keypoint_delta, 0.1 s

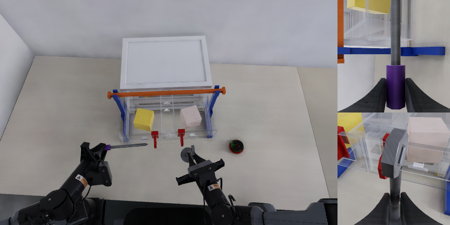R 79 743 174, -34 41 85, 93 0 37, 10. L -228 732 193, 26 51 82, 4 85 -53, 19. Camera 937, 0 91 41, 100 0 0

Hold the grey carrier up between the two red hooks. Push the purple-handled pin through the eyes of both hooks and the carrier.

R472520505501512494482512488 L510501503502482511504514490
